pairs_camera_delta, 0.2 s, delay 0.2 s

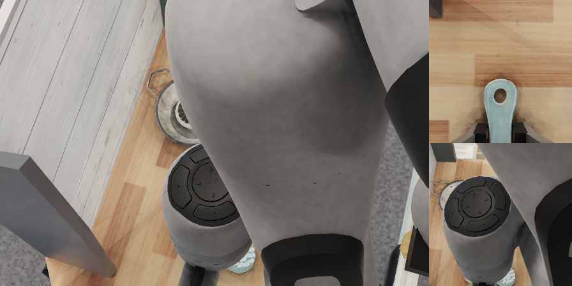R -3 123 794, 0 32 95, 27 -91 31, 20. Camera 804, 0 -33 -94

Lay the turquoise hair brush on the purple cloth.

position x=+0 y=-3 z=-7 rotation rx=+0.0 ry=+0.1 rz=+0.4 grip=-6
